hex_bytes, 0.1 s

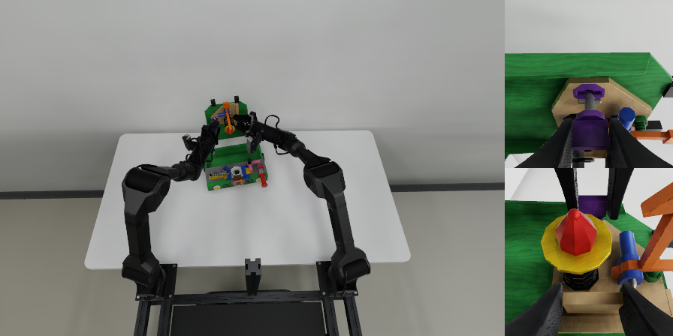R -57 801 673, -89 3 46, 0 -100 5, 40. L -136 800 646, 35 3 94, -1 -100 4, 23. Camera 991, 1 87 50, 100 -1 0

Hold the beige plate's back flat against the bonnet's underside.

800800800800800800FFF80A80080D800800800FFF
